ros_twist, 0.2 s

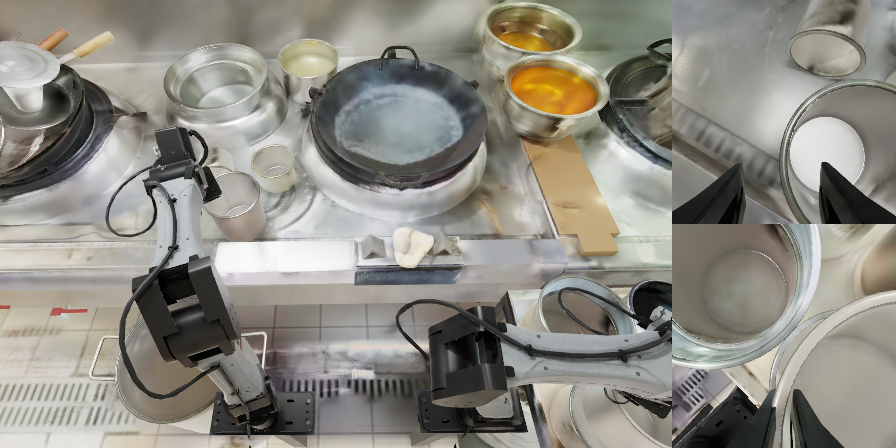R 31 -405 188, 26 -26 -93, -67 -74 2, 10. L 420 369 197, 52 28 -81, 51 -86 2, 44. Camera -111 40 859, 56 2 -83, -1 -100 -3

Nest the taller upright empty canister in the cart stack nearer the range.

right_twist: {linear: {x: -0.004, y: -0.002, z: -0.011}, angular: {x: 0.00, y: 0.00, z: 0.00}}
right_gripper: {position: 0.000}
left_twist: {linear: {x: 0.013, y: 0.009, z: -0.026}, angular: {x: 0.00, y: 0.00, z: 0.01}}
left_gripper: {position: 0.044}
